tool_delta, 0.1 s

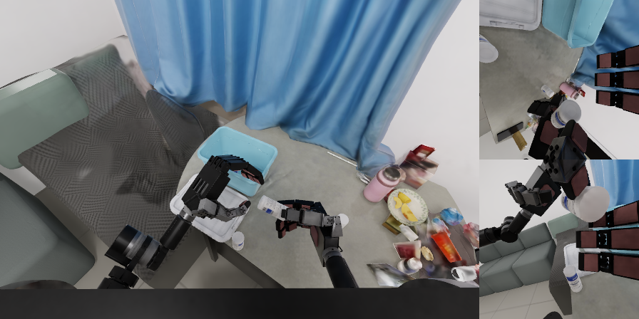R 130 648 298, -44 -36 82, -23 93 28, 33, tips -26 92 160, -26 144 171, -40 141 126, -37 160 101. L 32 605 335, 92 -34 -20, -29 -26 -92, 70, tips -24 -97 158, -16 -171 181, -22 -192 155, -22 -209 125. Base. Camera 917, 1 79 62, 100 -1 0

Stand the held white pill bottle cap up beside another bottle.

R499500501500498499498t500500500i499500500m500499499r500499500 L500500500500500500499t500500500i500500500m500500500r501499500 B500500500
